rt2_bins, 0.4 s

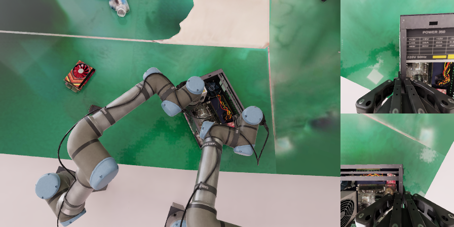R 557 -457 166, 4 -9 -99, -74 -67 3, 5. L 573 -178 162, -6 2 -100, 67 -74 -5, 6. Camera 208 -202 1396, 25 8 -96, 32 -95 0

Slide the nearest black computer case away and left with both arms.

0 157 151 128 129 129 136 254 148 151 127 128 129 136 254
